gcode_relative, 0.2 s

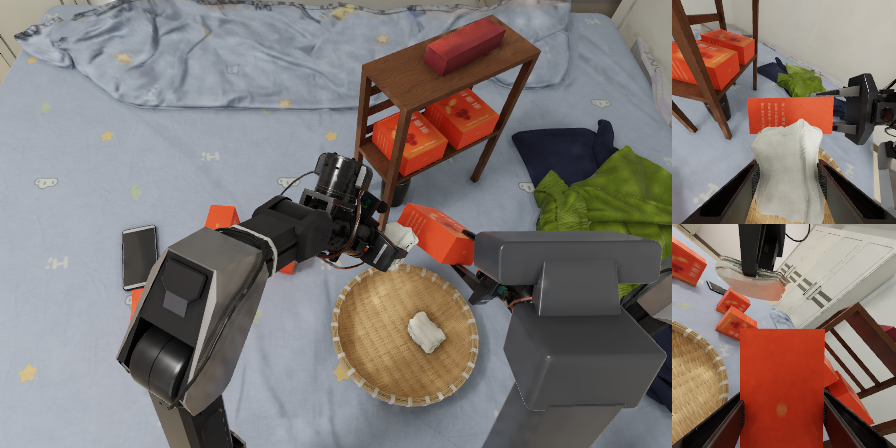R 348 -51 233, 80 52 -29, 54 -42 73, 49. L 340 76 269, 23 -66 -71, -80 -55 25, 44. Camera 0 194 876, 53 -4 -85, -4 -100 2

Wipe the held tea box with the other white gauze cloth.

T1 G91 G1 X-5.8 Y9.7 Z-0.3 A0.0 B0.0 C0.0 S4.7
T2 G91 G1 X3.2 Y-2.8 Z7.6 A-3.1 B-0.9 C0.0 S0.0
